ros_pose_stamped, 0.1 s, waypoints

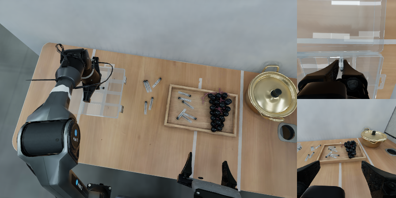R 180 -163 131, 92 -3 -39, -6 -100 -5, 99. L 382 252 25, 1 0 -100, 100 5 1, 13. Camera 165 8 750, 27 5 -96, 18 -98 0
right_pose: {position: {x: 0.1799, y: -0.1634, z: 0.1310}, orientation: {x: -0.833, y: 0.038, z: -0.551, w: 0.007}}
right_gripper: {position: 0.0992}
left_pose: {position: {x: 0.3819, y: 0.2522, z: 0.0246}, orientation: {x: 0.688, y: 0.726, z: 0.001, w: 0.004}}
left_gripper: {position: 0.0130}

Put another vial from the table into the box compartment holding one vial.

left_pose: {position: {x: 0.3830, y: 0.2507, z: 0.0658}, orientation: {x: 0.692, y: 0.722, z: 0.006, w: 0.007}}
left_gripper: {position: 0.0140}
